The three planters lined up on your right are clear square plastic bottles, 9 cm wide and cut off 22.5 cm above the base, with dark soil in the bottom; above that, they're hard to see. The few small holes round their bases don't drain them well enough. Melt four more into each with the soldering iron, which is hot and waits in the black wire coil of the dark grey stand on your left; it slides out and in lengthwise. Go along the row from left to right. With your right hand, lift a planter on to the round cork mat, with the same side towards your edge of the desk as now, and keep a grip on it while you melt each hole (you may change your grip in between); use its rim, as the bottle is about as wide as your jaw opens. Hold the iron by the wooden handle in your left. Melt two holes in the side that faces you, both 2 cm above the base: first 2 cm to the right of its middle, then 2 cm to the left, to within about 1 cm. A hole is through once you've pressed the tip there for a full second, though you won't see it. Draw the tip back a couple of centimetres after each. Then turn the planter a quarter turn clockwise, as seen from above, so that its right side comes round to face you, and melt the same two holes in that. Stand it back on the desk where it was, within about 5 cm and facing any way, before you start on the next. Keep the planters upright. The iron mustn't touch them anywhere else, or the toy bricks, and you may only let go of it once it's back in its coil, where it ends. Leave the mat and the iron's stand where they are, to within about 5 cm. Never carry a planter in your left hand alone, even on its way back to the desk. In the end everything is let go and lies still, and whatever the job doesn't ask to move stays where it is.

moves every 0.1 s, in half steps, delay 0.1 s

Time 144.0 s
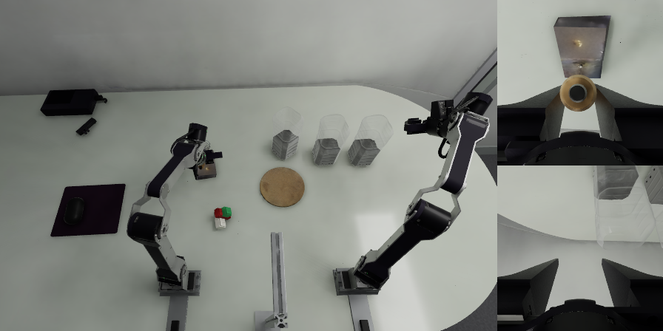C559 R635681397494571570400500492059 L453722388495588546401500489047

L500502496497500501505
hold
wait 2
L504480491
L503462480
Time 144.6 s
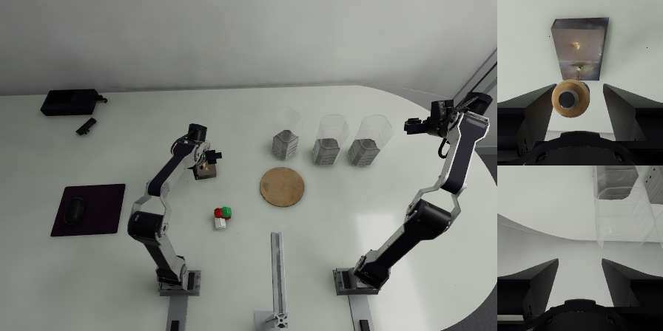C559 R635681397494571570400500492059 L453723387494589544401499489051

L505432470503500499507
L509410465507500498507
L504400456511500500508
L498398448515500499505
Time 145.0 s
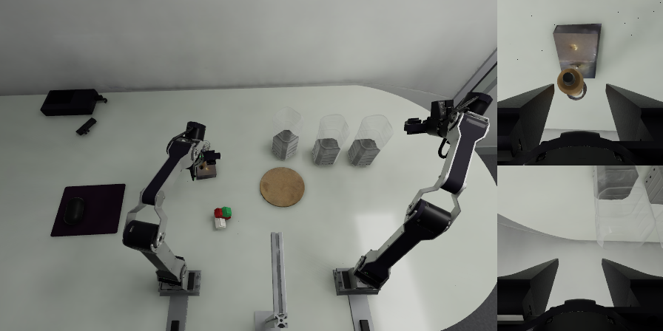C559 R635681397494571570400500492059 L453710379494589544401498490059

L487402438522500500508
L477406430528500500506
L477428436523500500506
L481446448519500501500
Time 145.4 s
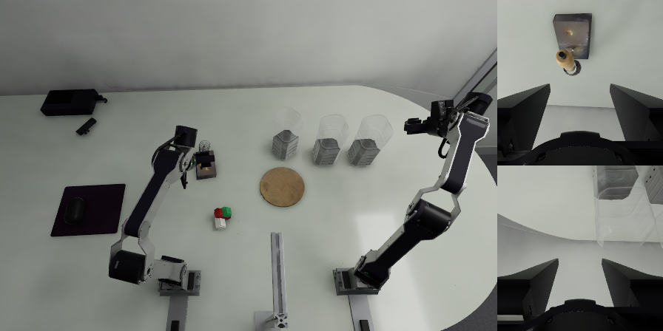C559 R635681397494571570400500492059 L451696370493583555401499489067

L489470472513500500500
L495488485
L498496495
hold
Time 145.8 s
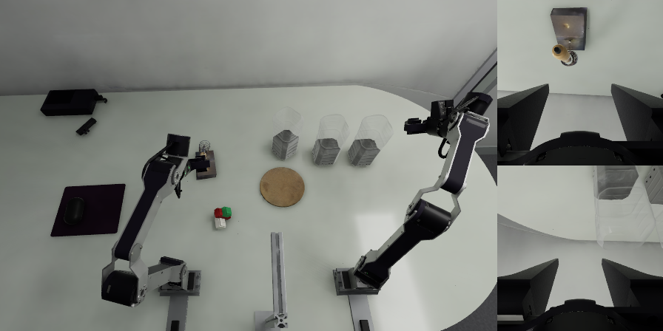C559 R635681397494571570400500492059 L449691365493579560401500489069

hold
hold
hold
hold
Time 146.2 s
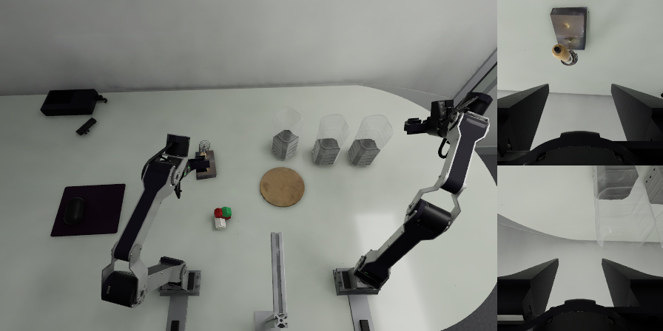C559 R635681397494571570400500492059 L449691365493579561401500489069

hold
hold
hold
hold
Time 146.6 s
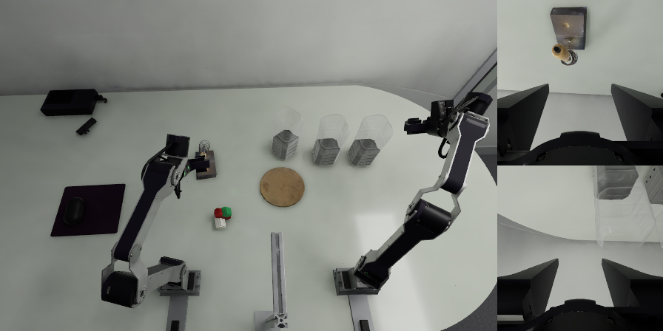C559 R635681397494571570400500492059 L449691365493579561401500489069

hold
hold
hold
hold
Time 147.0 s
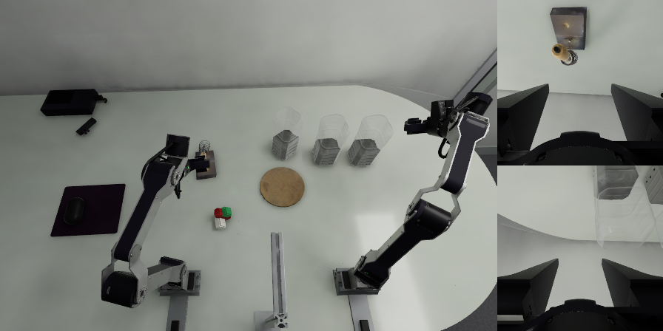C559 R635681397494571570400500492059 L449691365493579561401500489069

done
